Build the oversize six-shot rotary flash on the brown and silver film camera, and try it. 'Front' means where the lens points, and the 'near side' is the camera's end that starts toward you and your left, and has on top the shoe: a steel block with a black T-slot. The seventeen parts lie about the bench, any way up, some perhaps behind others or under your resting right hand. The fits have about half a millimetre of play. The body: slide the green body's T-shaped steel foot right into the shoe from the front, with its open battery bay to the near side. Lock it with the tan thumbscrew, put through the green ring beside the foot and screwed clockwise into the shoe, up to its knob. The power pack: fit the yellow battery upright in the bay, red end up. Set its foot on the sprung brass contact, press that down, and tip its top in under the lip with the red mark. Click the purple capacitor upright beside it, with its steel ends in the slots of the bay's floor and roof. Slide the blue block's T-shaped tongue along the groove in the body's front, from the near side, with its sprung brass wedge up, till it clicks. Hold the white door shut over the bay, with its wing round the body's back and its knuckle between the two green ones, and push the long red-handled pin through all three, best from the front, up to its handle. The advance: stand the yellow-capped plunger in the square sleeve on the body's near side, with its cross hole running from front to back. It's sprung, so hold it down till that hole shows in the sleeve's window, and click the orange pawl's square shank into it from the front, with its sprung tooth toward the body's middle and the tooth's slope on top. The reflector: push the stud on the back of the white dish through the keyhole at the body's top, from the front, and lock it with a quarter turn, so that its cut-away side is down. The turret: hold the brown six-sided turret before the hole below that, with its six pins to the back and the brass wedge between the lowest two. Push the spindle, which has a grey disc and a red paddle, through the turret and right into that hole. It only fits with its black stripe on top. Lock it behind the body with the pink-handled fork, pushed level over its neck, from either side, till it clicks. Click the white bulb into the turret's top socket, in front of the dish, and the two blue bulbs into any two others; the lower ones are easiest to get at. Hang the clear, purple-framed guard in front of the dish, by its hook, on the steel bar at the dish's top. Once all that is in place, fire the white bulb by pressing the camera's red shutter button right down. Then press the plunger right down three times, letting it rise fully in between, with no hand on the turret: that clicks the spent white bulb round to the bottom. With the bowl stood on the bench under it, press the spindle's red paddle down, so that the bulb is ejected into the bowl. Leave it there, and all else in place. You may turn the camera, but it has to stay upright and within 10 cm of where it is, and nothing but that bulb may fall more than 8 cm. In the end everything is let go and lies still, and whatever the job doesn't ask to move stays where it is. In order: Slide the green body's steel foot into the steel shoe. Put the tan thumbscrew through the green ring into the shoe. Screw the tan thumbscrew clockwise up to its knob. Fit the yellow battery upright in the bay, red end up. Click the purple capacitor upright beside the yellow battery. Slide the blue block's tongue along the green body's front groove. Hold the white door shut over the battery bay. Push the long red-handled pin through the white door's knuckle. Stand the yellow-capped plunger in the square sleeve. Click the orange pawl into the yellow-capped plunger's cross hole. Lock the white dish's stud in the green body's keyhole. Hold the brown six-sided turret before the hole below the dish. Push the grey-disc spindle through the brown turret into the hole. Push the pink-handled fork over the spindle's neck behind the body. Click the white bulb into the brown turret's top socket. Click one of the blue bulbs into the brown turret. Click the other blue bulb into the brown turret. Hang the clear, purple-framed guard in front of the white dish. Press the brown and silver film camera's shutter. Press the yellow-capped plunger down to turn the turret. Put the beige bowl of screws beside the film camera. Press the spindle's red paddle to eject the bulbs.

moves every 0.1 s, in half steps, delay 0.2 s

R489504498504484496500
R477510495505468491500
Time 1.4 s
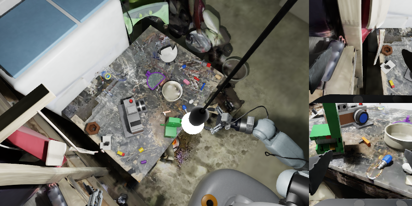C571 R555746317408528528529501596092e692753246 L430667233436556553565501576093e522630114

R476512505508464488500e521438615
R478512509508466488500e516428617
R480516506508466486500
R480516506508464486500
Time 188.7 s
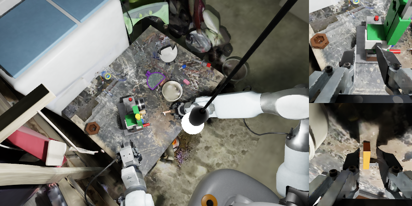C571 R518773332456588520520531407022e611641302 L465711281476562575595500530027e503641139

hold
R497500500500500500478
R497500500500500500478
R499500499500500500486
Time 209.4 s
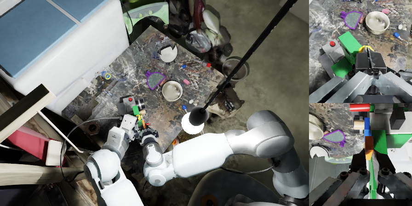C571 R483726302480570568404500472009e577638277 L479702306528567569593500463000e502651175

R496498499
R496498499
R496498499
R496498499
R496498499
R496500499
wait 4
R499498499499500501515
R499500499499500501515
R499500499499500501512
R503500503500500500505
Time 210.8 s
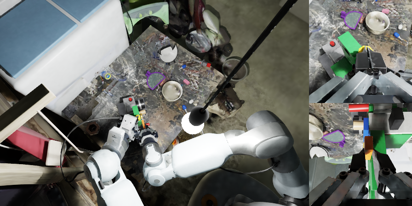C571 R482726302479571567404499471018e577638277 L479702306528567569593500463000e502651175

R507500504
R507500504
R507502504
R507500504
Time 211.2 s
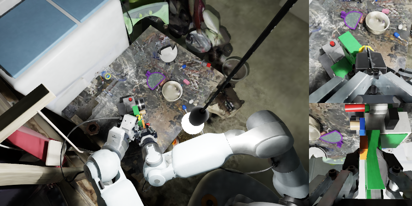C571 R482726302478571567404498471023e577638277 L479702306528567569593500463000e502651175

R507500504
R507500504
R507500504
R507500504
R506500503
R504500501
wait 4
R509480481
R513462466
R509456459
R505472472
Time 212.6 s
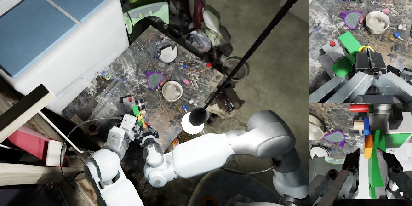C571 R484722299479571567404499472023e578636276 L479702306528567569593500463000e502651175

R504490487 L500486500
R501500496e500492486 L500474500
Re498492487 L499470501
L499482501
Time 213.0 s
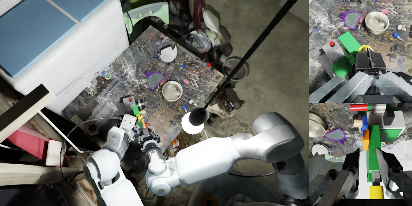C571 R485719295479571567404499471023e580633274 L479699306528567569593500463000e503650175

L499486501
L500484500
L500482500
L500482500
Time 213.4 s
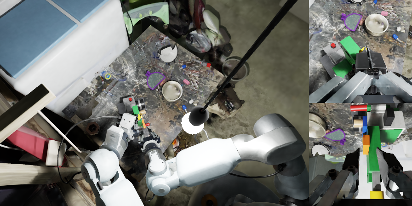C571 R485719296479571567404499471023e580633273 L479696306528567569593500463000e504649176

L501482501
L500484503
L499490501
L499496501
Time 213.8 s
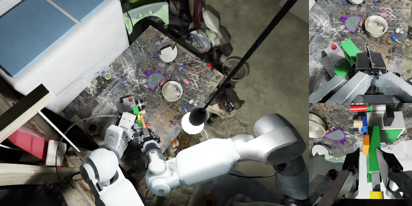C571 R485719296479571567404499471023e580633273 L479693306528567569593500463000e504649176

hold
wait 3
R523490516500494503500 L497488489
R543480533499490507500 L491478478
R559474545497488509500 L486472474
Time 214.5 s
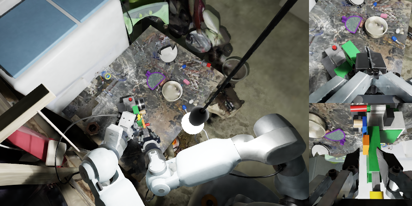C571 R485718296477571567405498469023e584632275 L479693305528567569593500462000e505648176

R542486526499490504500 L490484482
R536494534499492504500e560486524 L491478478
R534494548499490507500e569490526 L488470466
R546490568500492508500 L482460461
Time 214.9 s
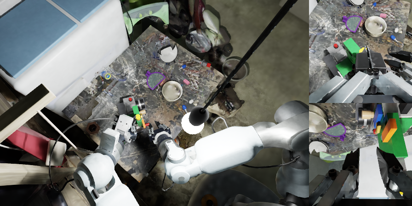C571 R493715303468570564408493462023e598628283 L477688301528567569593500462000e505646173

R532496541500494506500 L486474474
R528502543502498504500 L493488490
R523502557503496506500
R531506573503496506500
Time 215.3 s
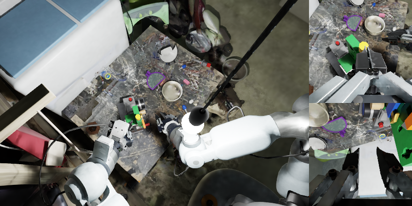C571 R500713313462568563410488458023e610628289 L475683296528567569593500463000e505644170

R524506547
R520510546500500503500
R513510559504500504500
R521518574504502504500e526510513
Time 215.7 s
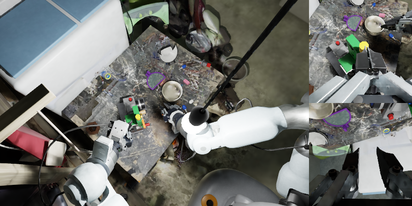C571 R504714327458565563412486455023e619631294 L474683295528567569593500463000e505644170

R514514549e516504507
R514514552503502500500
R508514562504502501500
R512522577504504501500
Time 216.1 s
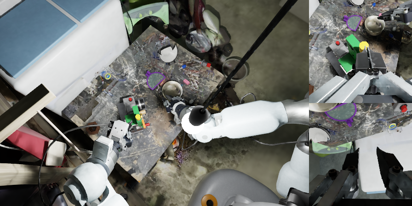C571 R506716336457563565412486455023e621632296 L474683295528567569593500463000e505644170

R510520553
R509522552503504500500
R503524561506502500500
R509532575507506498500
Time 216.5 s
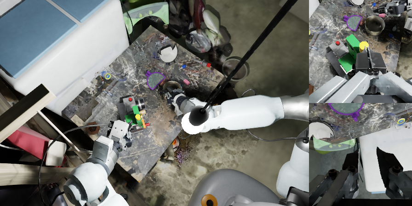C571 R508720347457561567412487455023e622635298 L474683295528567569593500463000e505644170

R507522554504504498500e483506503
R503522552504504498500e479506502
R502524562506504497500
R505534573507506496500
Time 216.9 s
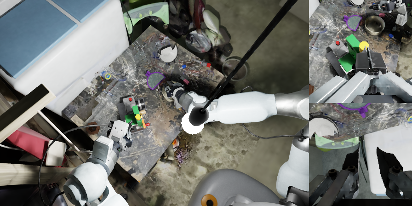C571 R508725358459559570411489456023e619638300 L474683295528567569593500463000e505644170

R505524554504506498500
R502524551504504498500
R501528561507504496500
R504538572507506493500
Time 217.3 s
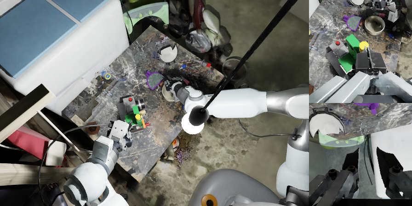C571 R509730369462557573410492458023e614641302 L474683295528567569593500463000e505644170

R502526551504504496500
R502524551506506497500
R499532559507506496500
R499540568507506493500
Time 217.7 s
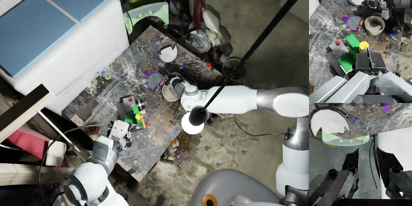C571 R509736380466555576408497461023e608645304 L474683295528567569593500463000e505644170

R502526551505504494500e463520501
R499524548505504494500e460522498
R498532558507506493500
R499542565507506493500
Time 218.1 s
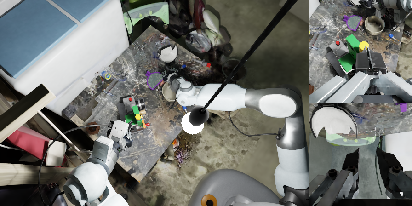C571 R508742390470554579407503463023e601651305 L474683295528567569593500463000e505644170

R500530550505504494500
R497522541504504496500
R493520537504504496500
R494522533504504496500
